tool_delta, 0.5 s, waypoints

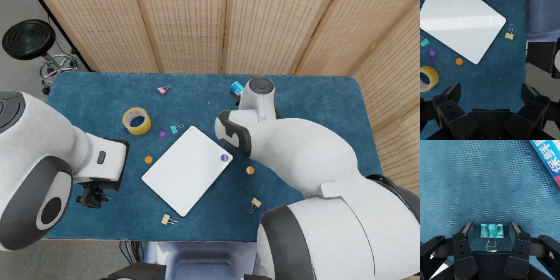R 141 840 363, 0 100 0, 100 0 2, 51. L -234 540 115, -1 100 0, -10 0 -100, 85. Camera 861, 1 93 37, 100 -1 0

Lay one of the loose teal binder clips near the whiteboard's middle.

R498501496499500500501 L500500500
